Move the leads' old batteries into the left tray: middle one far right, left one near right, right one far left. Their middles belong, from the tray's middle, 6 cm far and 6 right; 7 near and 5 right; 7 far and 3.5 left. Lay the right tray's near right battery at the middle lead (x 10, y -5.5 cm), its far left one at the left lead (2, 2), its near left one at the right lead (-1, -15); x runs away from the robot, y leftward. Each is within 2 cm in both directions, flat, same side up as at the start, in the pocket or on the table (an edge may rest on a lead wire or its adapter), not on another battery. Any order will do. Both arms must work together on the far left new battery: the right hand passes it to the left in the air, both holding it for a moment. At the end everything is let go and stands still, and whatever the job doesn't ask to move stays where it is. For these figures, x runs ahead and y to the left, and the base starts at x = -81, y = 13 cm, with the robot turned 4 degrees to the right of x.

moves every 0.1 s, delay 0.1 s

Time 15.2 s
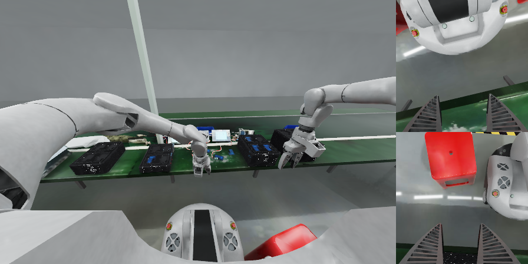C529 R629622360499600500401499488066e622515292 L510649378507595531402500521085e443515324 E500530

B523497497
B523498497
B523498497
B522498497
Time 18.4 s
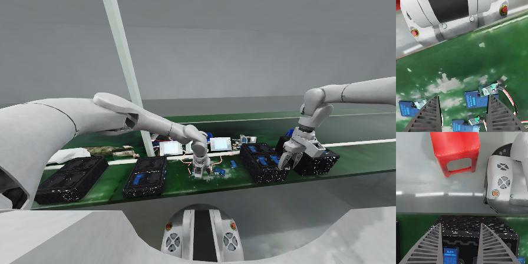C529 R629625370499600500401499487066e624517301 L509652386507595532402500520085e444517331 E500530

B523498497
B523498497
B523498497
B523498497
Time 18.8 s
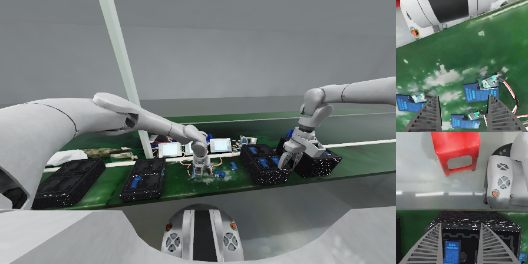C529 R627626366499600500401499487066e621519297 L508654382507595532402500520085e442519327 E500530

B522498497
B522498497
B522497497
B522497497
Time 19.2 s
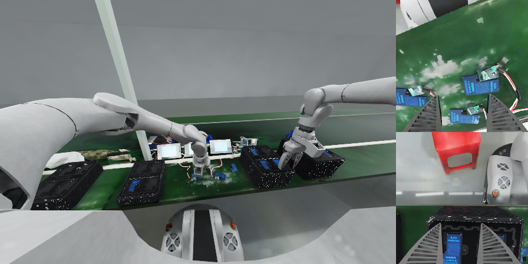C529 R630627369499600500401499487066e625520300 L511654385507595532402500520085e445520330 E500530

B523497497
B523498497
B523498497
B523498497
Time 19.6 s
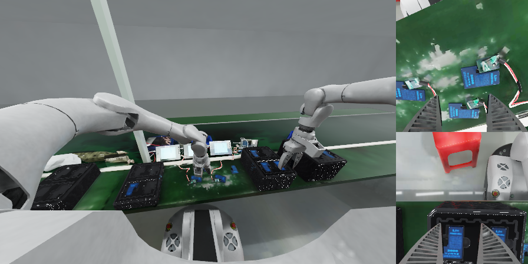C529 R628627364499600500401499487066e622520296 L508655381507595531402500521085e442520327 E500530

B523498497
B522498497
B522497497
B522497497
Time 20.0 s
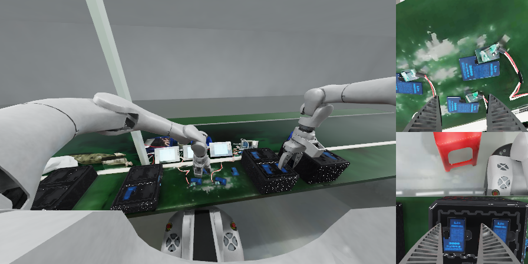C529 R628629367499600500401499486066e623522299 L509656383507595532402500520085e443522328 E500530

B522497497
B523498497
B523498497
B523498497
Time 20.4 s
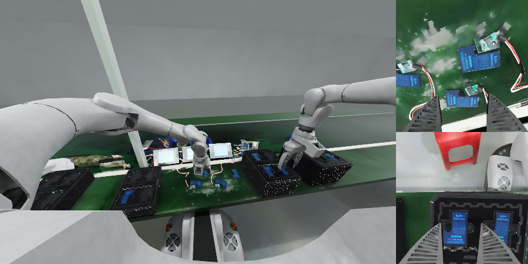C529 R627624365499600500401499487066e621517297 L508651382507595532402500520085e442517327 E500530

B523498497
B523498497
B522498497
B517498498
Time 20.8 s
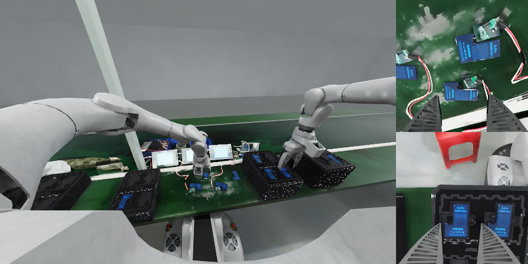C528 R630622370499600500401499488066e624515301 L510649387507595531402500521085e444515333 E500530

B512498499
B508498499
B505498499
hold
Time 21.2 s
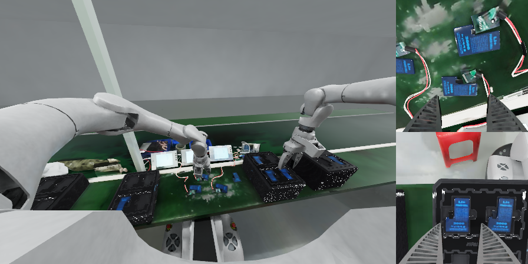C529 R628625369499600500401499486066e623517301 L508652384507595532402500519085e443517329 E500530

hold
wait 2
R502502500 L502502501
R504504500500501500500 L504504502
R504505500 L505505500
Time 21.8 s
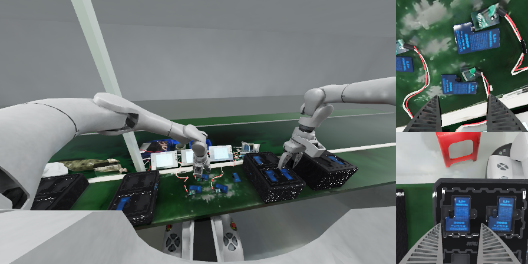C529 R628625369499600500401499486066e623517301 L508652385506594532402500519085e443518329 E500530

R503507499 L504507498
R502508500e499492500 L504507499
R503507500500501500500e499490500 L504508499
R500500509 L503508498
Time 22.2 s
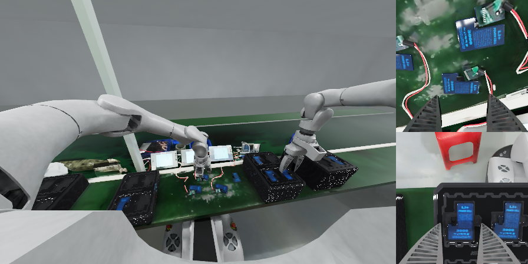C529 R630628368499600498401499487066e623517301 L510654386507594532402501518085e445519329 E500530

R500503505 L502509496
R501506501 L502510496
R500507499e499495501 L501510496
R500508499e499494501 L501509497
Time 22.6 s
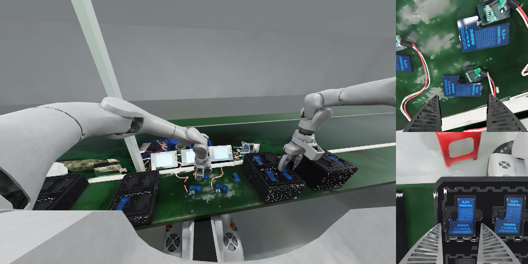C529 R630630369499600500401499488066e622516301 L510656386507594532402501518085e447521329 E500530

R499501506 L501507497
R498502503 L501506497
R499504500 L501507497
R500504500 L501506497
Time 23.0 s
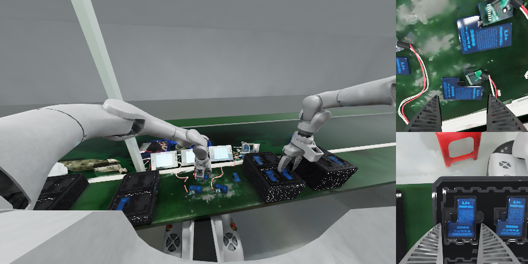C529 R630631370499600500401499487066e622515302 L510658386507594532402501518085e447522329 E500530

R500504499e499494501 L501505497
R500502499e499493500 L501503498
R500500500 L500500500
R500500500
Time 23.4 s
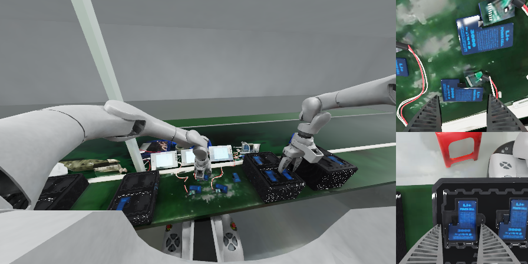C529 R630632369499600500401499488066e622514302 L510659386506594532402500518085e448523329 E500530

hold
L501501498
L501501498
L500501497
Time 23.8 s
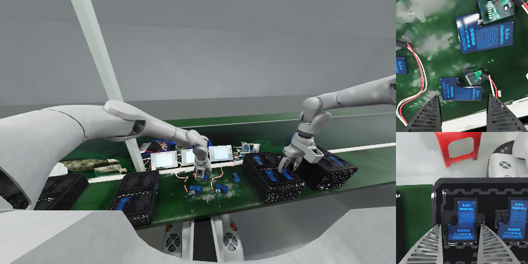C529 R630633369499600500401499488066e622514302 L510659387506594532402501518085e448523329 E500530

L500501497
L500501498
hold
hold
hold
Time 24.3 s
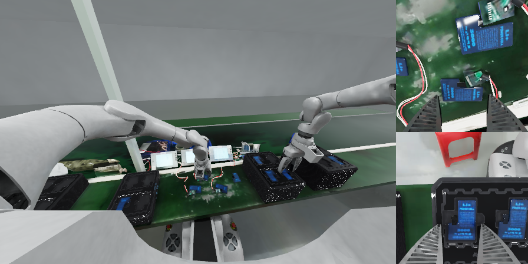C529 R630632369499600500401499488066e622514302 L510659387507595532402501519085e448523329 E500530

hold
L501501500
R499500500
L501502499
R498500500 L501503499
R498500500500500500495 L501502499500499500495
R498500500500500500495e498495502 L501501500500499500495
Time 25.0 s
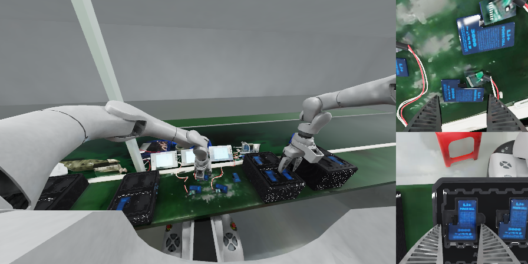C529 R631632369499600500401499488065e622513302 L511660386507595532402500519084e448523329 E500530

R498500499499500500490e498495502 L501501500500500500490
R498499501500500500490 L500500501501500500490
R499500500500500500490 L500500500500499500490
R501501497499500500490 L500500501500499500490
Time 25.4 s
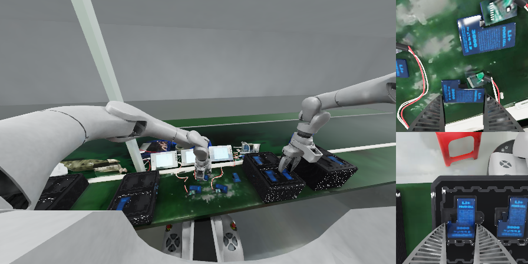C529 R630632370499600500401499487050e621513303 L511660386506595532402500519072e449523329 E500530

R499500498499500500490 L500500501500499500495
R500500498500500500490 L500500501501500500495
R500500499500500500495 L500500501501500500495
R500500500500500500495 L500500501500500500505
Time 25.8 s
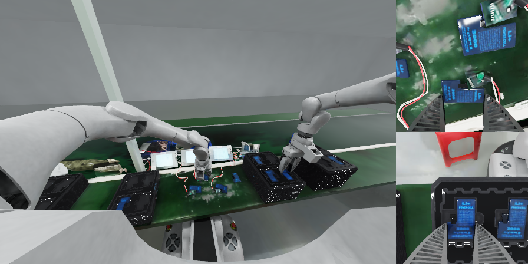C529 R630632369499600500401499487047e621513303 L511660386506595532402500519071e449523329 E500530

R500500500500500500495
R500500500500500500505
hold
hold
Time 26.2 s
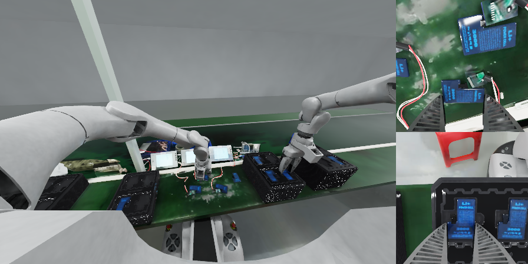C529 R630632369499600500401499487047e621512303 L511660386506595532402500518071e449523329 E500530

hold
R500494500 L500494500
R500488500 L500488500
R492482502500502500500 L493480499500496500500
R485479502500503500500 L486476497500493500500
